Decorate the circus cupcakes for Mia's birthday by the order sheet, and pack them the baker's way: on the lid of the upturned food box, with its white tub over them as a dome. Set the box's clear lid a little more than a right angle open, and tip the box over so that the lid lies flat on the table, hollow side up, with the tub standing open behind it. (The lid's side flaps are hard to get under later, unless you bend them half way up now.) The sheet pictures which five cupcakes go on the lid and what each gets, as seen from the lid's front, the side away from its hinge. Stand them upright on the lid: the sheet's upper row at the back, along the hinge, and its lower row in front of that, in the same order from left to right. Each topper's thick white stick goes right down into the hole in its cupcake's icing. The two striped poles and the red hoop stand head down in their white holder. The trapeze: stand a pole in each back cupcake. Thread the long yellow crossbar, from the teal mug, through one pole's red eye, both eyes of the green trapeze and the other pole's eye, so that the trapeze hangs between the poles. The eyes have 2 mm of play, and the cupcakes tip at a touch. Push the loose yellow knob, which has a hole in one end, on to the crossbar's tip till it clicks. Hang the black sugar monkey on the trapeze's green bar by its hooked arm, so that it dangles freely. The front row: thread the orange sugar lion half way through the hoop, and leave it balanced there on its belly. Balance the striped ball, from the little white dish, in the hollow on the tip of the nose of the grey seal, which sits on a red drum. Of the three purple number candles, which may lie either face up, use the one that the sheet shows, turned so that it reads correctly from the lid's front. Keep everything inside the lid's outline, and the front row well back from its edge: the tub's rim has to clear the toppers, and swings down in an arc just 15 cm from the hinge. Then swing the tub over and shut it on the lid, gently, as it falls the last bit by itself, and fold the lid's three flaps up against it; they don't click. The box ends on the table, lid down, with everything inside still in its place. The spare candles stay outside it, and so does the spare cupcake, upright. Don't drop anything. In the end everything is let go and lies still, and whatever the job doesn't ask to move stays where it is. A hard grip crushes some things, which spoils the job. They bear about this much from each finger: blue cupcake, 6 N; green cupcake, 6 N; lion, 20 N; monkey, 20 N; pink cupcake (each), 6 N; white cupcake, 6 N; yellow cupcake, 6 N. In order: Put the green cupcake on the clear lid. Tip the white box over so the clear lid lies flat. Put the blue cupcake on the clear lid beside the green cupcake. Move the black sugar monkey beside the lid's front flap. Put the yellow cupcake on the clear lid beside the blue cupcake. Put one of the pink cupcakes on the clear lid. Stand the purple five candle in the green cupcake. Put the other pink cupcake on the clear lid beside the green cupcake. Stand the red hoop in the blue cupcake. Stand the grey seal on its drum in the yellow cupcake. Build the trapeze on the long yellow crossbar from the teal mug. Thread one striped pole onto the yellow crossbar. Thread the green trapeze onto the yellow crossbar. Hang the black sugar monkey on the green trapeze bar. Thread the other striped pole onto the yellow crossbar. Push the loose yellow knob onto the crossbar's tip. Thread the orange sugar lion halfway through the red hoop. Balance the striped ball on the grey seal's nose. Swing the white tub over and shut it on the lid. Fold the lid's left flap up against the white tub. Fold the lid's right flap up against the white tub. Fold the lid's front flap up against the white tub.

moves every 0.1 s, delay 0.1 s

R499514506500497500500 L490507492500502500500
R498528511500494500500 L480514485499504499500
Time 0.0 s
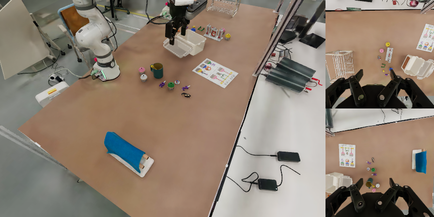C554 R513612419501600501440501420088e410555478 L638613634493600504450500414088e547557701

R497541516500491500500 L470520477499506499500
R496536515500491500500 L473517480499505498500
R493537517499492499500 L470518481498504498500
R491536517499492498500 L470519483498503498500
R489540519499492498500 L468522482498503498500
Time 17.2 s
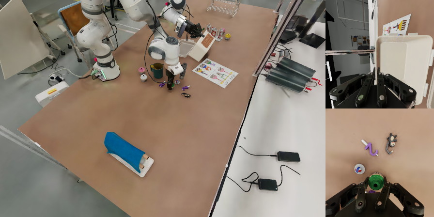C554 R508716448500600500477500403053e432565473 L574679543582536456468593517012e528575660

R500490500 L497497498500500501513
R500492500 L496492495
R500493500 L495489494
R499494500 L484484501
R499495500 L472480508
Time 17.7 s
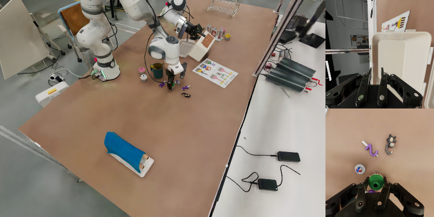C554 R508715448500600500477500403053e432564473 L575681544582536457468593517031e528575659

R500495501 L466480517503501502500
R500496501 L466482526506501503500
R500498501 L477488538512503507500
L487494546517504510500
L496500553520505513500
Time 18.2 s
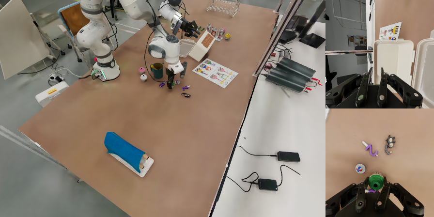C554 R508713447500600500477500403053e431564473 L563678548579543457462590521031e525570665

L501503558520506514500
L502503550516506512500
L501504551515506511500
L499507552515507511500
L498508552515507511500
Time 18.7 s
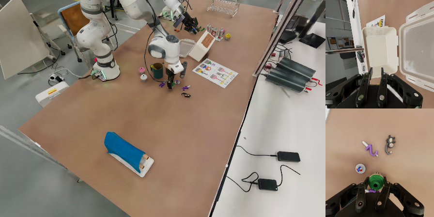C554 R508713447500600500477500403053e431564474 L564680564568563464450577539031e528562677

L499509554514507511500
L501508555513508511500
L501509557513508511500
L501505544510506508500
L502505544510506508536
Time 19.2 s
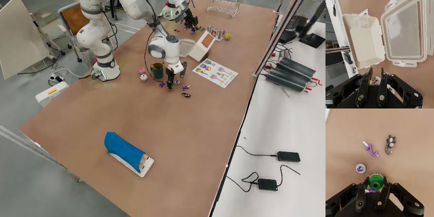C554 R508713448500600500477500403053e431564474 L564685581556578471442562554031e529557687

L502507544510507509536
L502510549511508511532
L503507540509507509522
L504507542508507509513
L503508544509508510500
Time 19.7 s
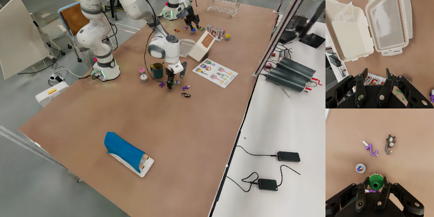C554 R508714448500600500477500403053e431564474 L565689595544587477439548563065e529554695

L503511549510509511500
L504513552511510513500
L505513553510511514500
L504512548509510513500
L503512544508510512500
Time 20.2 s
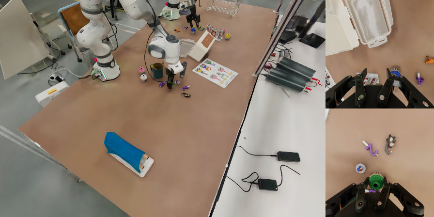C554 R508714448500600500477500403053e431564474 L566695610528595486437529572067e529553701

L501511538507510511500
L499510532507510511500
L498508526506509509500
L497507521505509509500
L496507519505508508500
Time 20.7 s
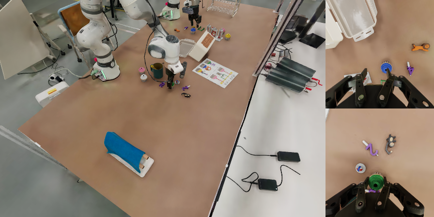C554 R508714448500600500477500403053e431564473 L568700622514599492440514579067e529552704

L496506517506507507500
L496506515506507507500
L496506514506507507500
L497506512505507507500
L498506511505506506500
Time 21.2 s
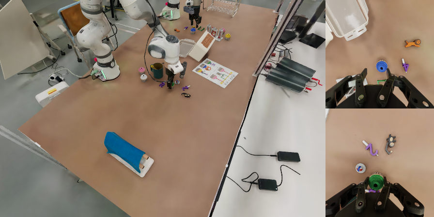C554 R508714448500600500477500403053e431564473 L567702627505600496443506582067e530553705

L499505507504505505500
L498504504504504503500
L498503502503504502500
L498503501503504502500
L498503501503503502500
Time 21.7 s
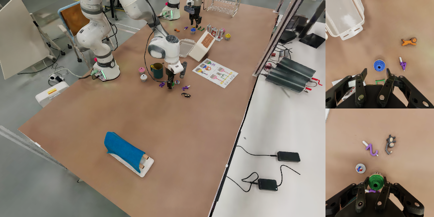C554 R508714448500600500477500403053e431564473 L567702629502600498445503583067e530553705

L499503501503503502500
L500502500502502501500
hold
hold
hold
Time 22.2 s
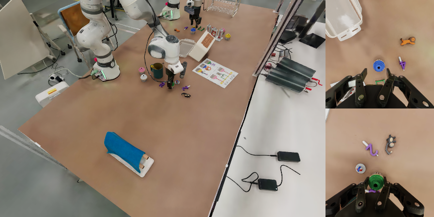C554 R508714448500600500477500403053e431564474 L567703629501600500447500585067e531553703

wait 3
R502487507500499500500 L498509502
R504474515500497500500 L496519504
R504470516500497500500 L496521504
R504466526500496501500 L497522502
R503467534500496502500 L498521500
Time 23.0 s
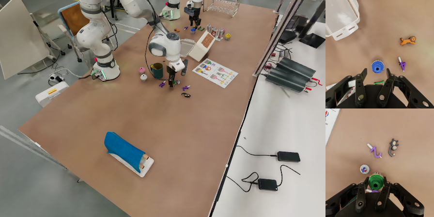C554 R511710451502600500480501402053e429563475 L566707630500600502447498585067e532553700

R503468542500495502500 L499519499
R501475537499497502500 L499515499
R501477538499498502500 L499515499
R500479539499499503500 L499515498
R501480543499499503500 L499516497
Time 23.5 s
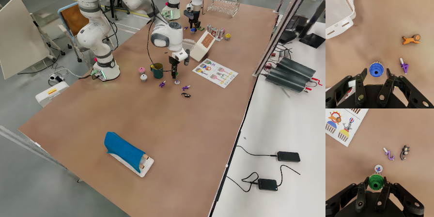C554 R515703464503600501487501401053e425560480 L566712631500600502447498585067e534555695

R500482535499499503500 L499513497
R502482536 L499509497
R502483537499500503500 L498505496
R504482541499499503500 L499502495
R502484535 L499501495
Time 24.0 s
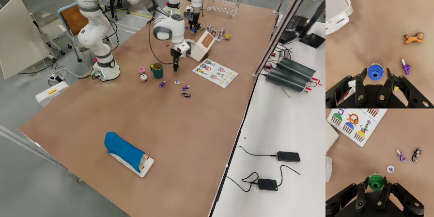C554 R518699478502600501492502400053e424559484 L566716631500600502447498585067e535556691

R503485536498500502500 L498501497
R504485537498500502500 L498501499
R505485541498500502500
R503487533498500503500 L500501502
R504489534497500503500 L500500503
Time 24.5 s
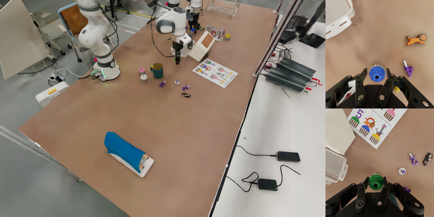C554 R522696494503600502496503400053e424559487 L566716630501600500447500585067e535557691

R505490535497500503500 L501500503
R507492540497499503500 L501500502
R506494532497500503500
R508496533496499503500
R509497533496499503500
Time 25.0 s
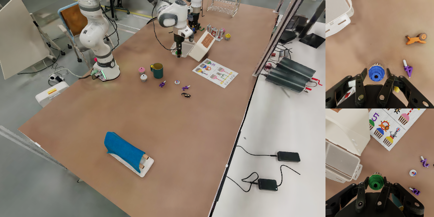C554 R524692509503600504500504400053e426560490 L566716630500600500447500585067e535557691

R511497537496499503500
R509498531496500502500
R510499532496500502500
R510499533496500502500
R511499538496499503500
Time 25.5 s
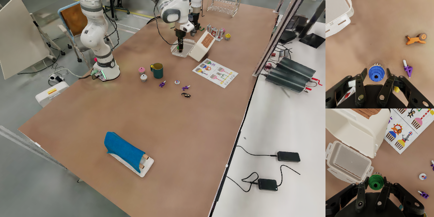C554 R528692523502600504503504400053e430562492 L566716630500600500447500585067e535557691

R510499531495499503500
R511501532495499502500
R512502533495499502500
R513502538495499502500
R510502530496500502500
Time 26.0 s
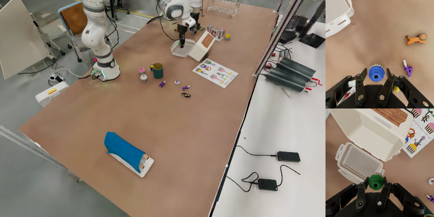C554 R531691538502600504507504400053e435565496 L566716630500600500447500585067e535557691

R511503532496500502500
R512504533495499501500
R514505537495499501500
R512505530495499501500
R512507532495499502500
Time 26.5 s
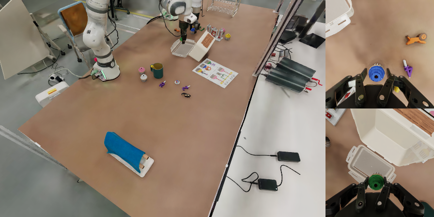C554 R535692553502600505512504401053e441570500 L566716630500600500447500585067e535557691

R513509532495499501500
R514510535494499501500
R512509530494499501500
R511511526494499501500
R511512520495499501500
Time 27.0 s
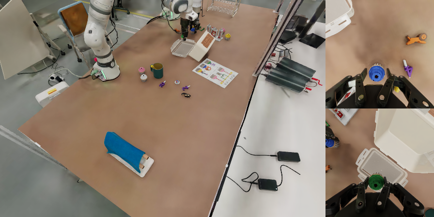C554 R538695567501600505516504401053e447576505 L566716630501600500447500585067e535557691

R510512516495499500500
R509512512494500500500
R507510509494500500500
R506508507494500500500
R505506504494501500500
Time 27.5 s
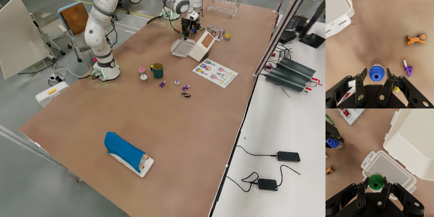C554 R541698574500600505520505402053e451582508 L566716630501600500447500585067e535557691

R505505503494501500500
R504505502494501500500
R504505502494501500500
R503505500494501500500
R502504498494501500500
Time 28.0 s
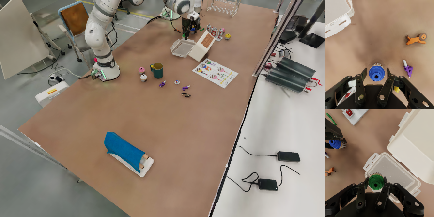C554 R542700578500600505522505403053e453584510 L566716630501600500447500585067e535557691

R502503495494501500500
R501502494494502500500
R501501493494502500500
R500501493493502500500
R500501495494502500500
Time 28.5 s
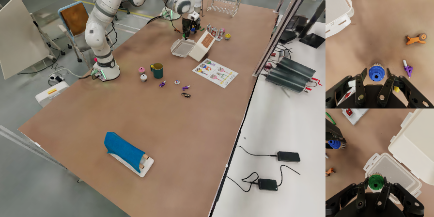C554 R542701578500600504522504402053e454586510 L566716630501600500447500585067e535557691

R501501497496501499500
R501501498
R501501498
R501500498
hold
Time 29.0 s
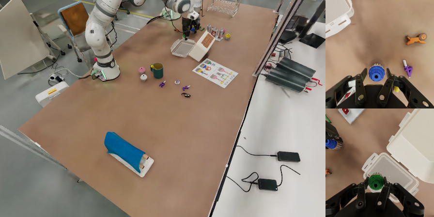C554 R542701577500600500521500402053e454586512 L566716630501600500447500585067e535557691

hold
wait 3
R499513501
R499523501
R499531501
R501533502
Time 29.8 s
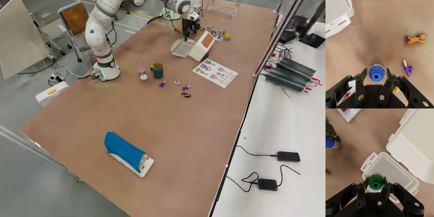C554 R542703577500600499521499402053e454587512 L566716630501600500447500585067e535557691

R503529503
R504523503
R505516503
R505512504 L500499500500500500487
R506510504 L500499500500500500487
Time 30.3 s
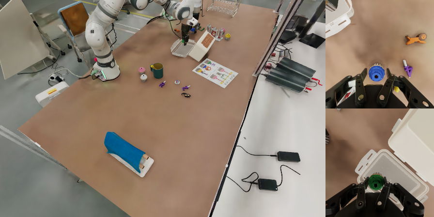C554 R541713576499600498521499402053e457591513 L566716630501600500447500585065e535557691

R505510504 L500500500500500500490
R505508504
R505506504
R505504503
R505503503
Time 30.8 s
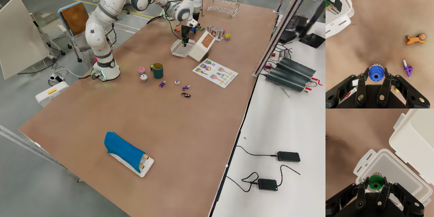C554 R541715577499600498521499402053e458592514 L566716630501600500447500585053e535557691

R505503503502501498507
R504503503502501498507
R503503503501501499506
R501503502
hold
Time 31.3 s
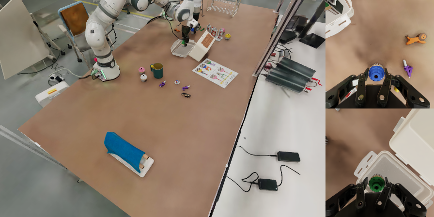C554 R542716577500600500520500402060e458593514 L566716630501600500447500585053e535557691

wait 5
L500497500
L500494500
L500494500
L500494500
L500496500
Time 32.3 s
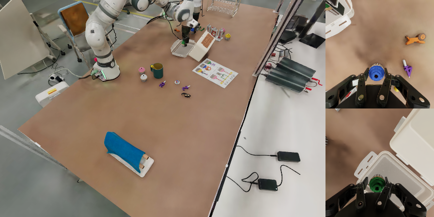C554 R543716578500600500520500402060e458593514 L566715630501600500447500585053e535556691

L500497501
L500498501
L500498501
hold
hold
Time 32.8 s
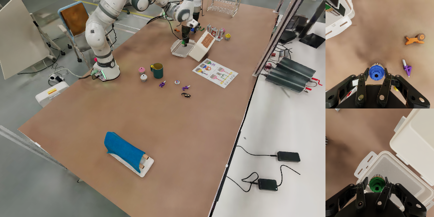C554 R543716578500600500520500402060e458593514 L566715630501600500447500585053e535556692

hold
hold
hold
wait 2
R499485499 L500504500500500500508
R499471499 L500507500500500500508
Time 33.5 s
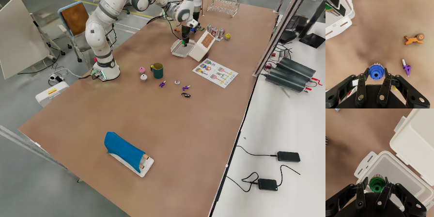C554 R543716578500600500520500402060e458593514 L566714630501600500447500585054e535556693

R499459491 L500507500500500500505
R496451483 L500506499
R493453480 L501506498
R489459471502501502500 L501505497500500500492
R484466464503502502500 L501505497500500500492
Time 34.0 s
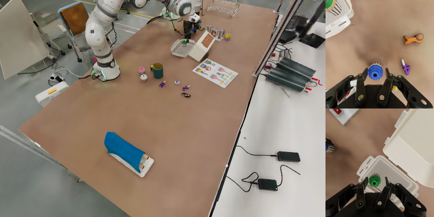C554 R546704574502600498518497402060e455588512 L566715631500600500447500585059e535556693

R481470457503502503500 L501505497500500500495
R481478465503501503500 L501505497
R480479464503503503500 L501505497
R480481463503505502500 L501504496
R480480459503507502500 L501502495
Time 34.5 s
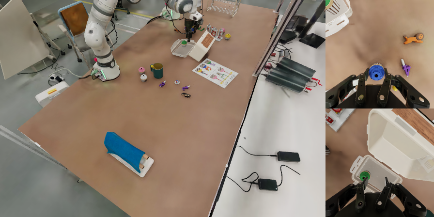C554 R546696561502600498512497401060e451580506 L566716631500600501447499585052e535556692

R481483466503505502500 L501501496
R482484464503506501500 L500500497
R483485461503507501500 L500499498
R483485456503508500500
R485487464503506500500
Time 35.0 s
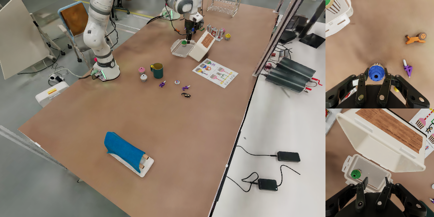C554 R544691547500600498502498400060e446574500 L566716630500600501447500585052e535557691

R485488463503506499500 L499497500
R486489462503506499500 L499495500
R486490457503507499500 L499494500
R488492466503506499500 L499493500
R488492464503506498500 L499494501
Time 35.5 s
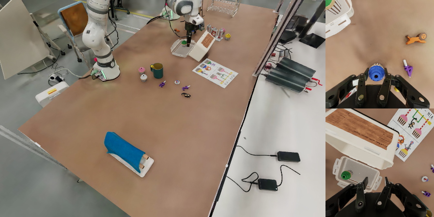C554 R543688531499600497492497400060e442570496 L566716630501600500447500585052e535557691

R488493463504506498500 L499494502
R488493458504506498500 L498494502
R489494466504504498500 L498494502
R489494465503504498500 L498495502
R489495464503505498500 L498495503
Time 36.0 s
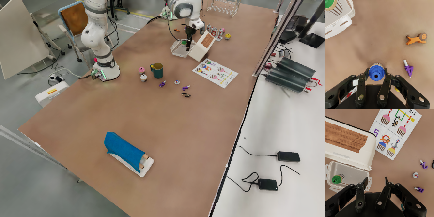C554 R542687517499600497482497402060e439567492 L567715629501600500447501585052e535556691

R489495459503506498500 L498497504
R490495468504504498500 L498498504
R490496466504504498486 L498500504
R490497464504505498486 L498501503
R490498459503506497488 L499501502
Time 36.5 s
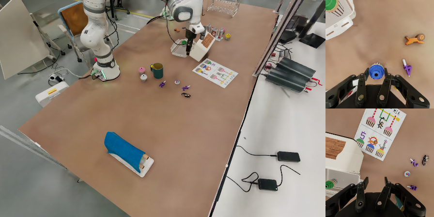C554 R541686502498600497473497404053e436565489 L566714630500600500447500585052e535556693

R490498468503504497500 L499501501
R490499467503504497500
R490499466503505497500
R491500461503506497500
R492500469503504497500
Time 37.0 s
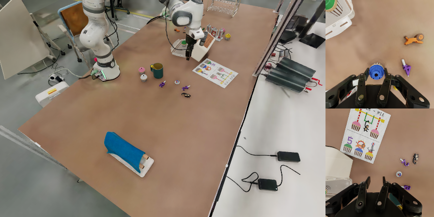C554 R540687487498600497464496407046e435565485 L566714630500600500447500585052e535556693

R492501467504504498500
R492502466504505497500
R492504461503506497500
R493504470503504497500
R494506469503505497500
